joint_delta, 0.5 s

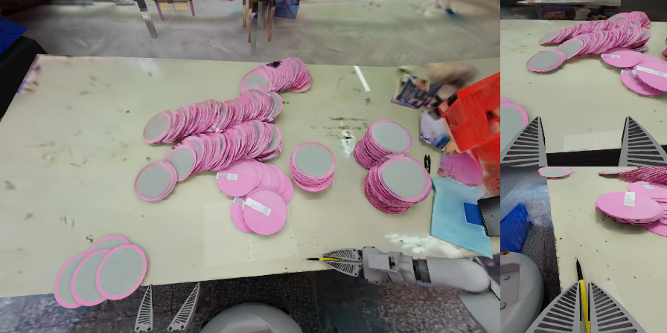R joints -19 -63 -53 -53 36 20 69, 502 -322 20, 23 71 -67, 95 -31 0, 11. L joints 74 3 6 -151 0 74 0, 492 167 128, 79 -10 -60, -12 -99 0, 119. Base. Camera 521 -37 777, 44 -8 -89, -14 -99 2

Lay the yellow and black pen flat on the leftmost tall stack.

R501502500501499500499496 L500500500500500500500499 B500500500
